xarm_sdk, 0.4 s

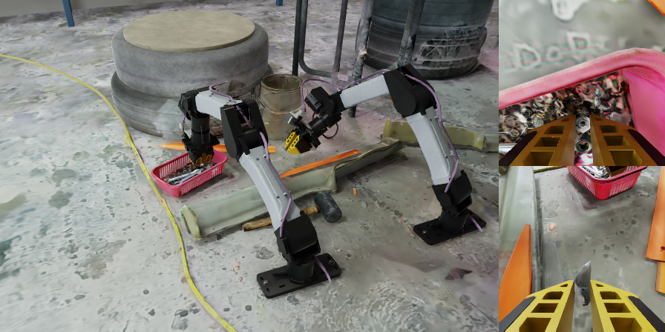R 431 46 71, 0 84 -54, 99 -5 -9, 13. L 519 322 33, 13 2 -99, 15 -99 0, 12. Camera -586 593 788, 77 -31 -56, -37 -93 0
right.set_servo_cartesian([431.5, 46.2, 70.5, -170.3, -56.9, 78.7])
right.set_gripper_position(118)
left.set_servo_cartesian([518.6, 321.9, 33.4, -179.8, -7.6, 8.7])
left.set_gripper_position(110)

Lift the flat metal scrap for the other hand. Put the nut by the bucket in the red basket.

right.set_servo_cartesian([427.9, 53.8, 101.2, -177.2, -60.7, 87.2])
right.set_gripper_position(69)
left.set_servo_cartesian([525.4, 320.6, 52.0, -179.7, -10.1, 8.6])
left.set_gripper_position(61)
